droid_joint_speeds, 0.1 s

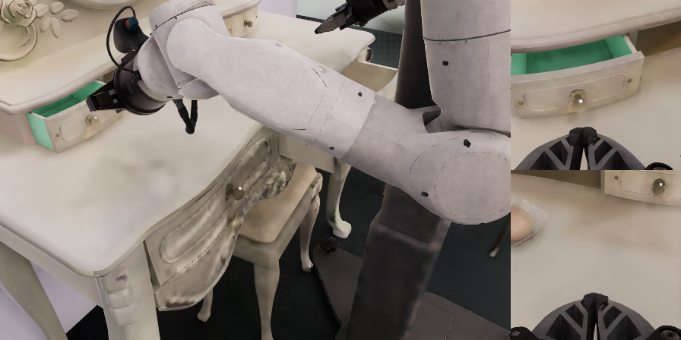R joints -122 -97 123 -132 -17 31 56, 318 -271 822, 79 24 -57, 29 -96 0, 0. L joints 108 -87 -111 -128 16 49 -42, 410 266 851, 80 -17 -57, -22 -98 -2, 0. Camera -89 658 1174, 43 -68 -60, -85 -53 0

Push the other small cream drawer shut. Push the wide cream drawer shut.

[-0.83, -0.28, 0.41, -0.12, 0.40, -0.84, 0.31, 1.00, -0.13, -0.20, 0.20, 0.18, 0.13, -0.06, 0.28, 1.00]
